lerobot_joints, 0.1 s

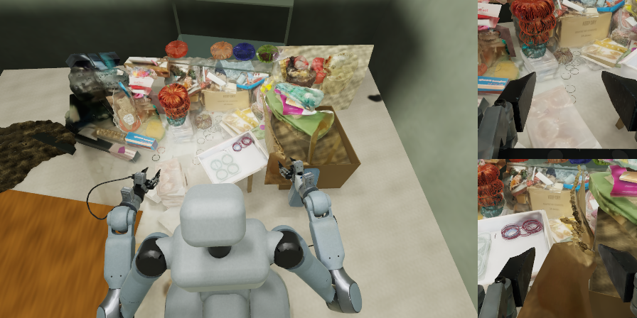R joints -96 50 65 136 50 -41 -9, 442 -305 516, 89 25 -37, 27 -96 -1, 61. L joints 98 -59 -69 -136 -42 41 16, 431 320 510, 91 -22 -35, -23 -97 0, 60. Camera -195 -47 1625, 51 -3 -86, -6 -100 0
{"right_j1.pos": -95.9, "right_j2.pos": 50.4, "right_j3.pos": 64.9, "right_j4.pos": 135.7, "right_j5.pos": 49.8, "right_j6.pos": -41.2, "right_j7.pos": -9.2, "right_grip.pos": 60, "left_j1.pos": 97.6, "left_j2.pos": -58.7, "left_j3.pos": -68.5, "left_j4.pos": -136.3, "left_j5.pos": -41.8, "left_j6.pos": 41.2, "left_j7.pos": 15.8, "left_grip.pos": 59}

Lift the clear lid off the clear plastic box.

{"right_j1.pos": -95.5, "right_j2.pos": 40.8, "right_j3.pos": 60.7, "right_j4.pos": 136.5, "right_j5.pos": 58.6, "right_j6.pos": -41.3, "right_j7.pos": 1.5, "right_grip.pos": 24, "left_j1.pos": 98.8, "left_j2.pos": -53.4, "left_j3.pos": -65.9, "left_j4.pos": -137.7, "left_j5.pos": -46.8, "left_j6.pos": 42.4, "left_j7.pos": 9.1, "left_grip.pos": 24}
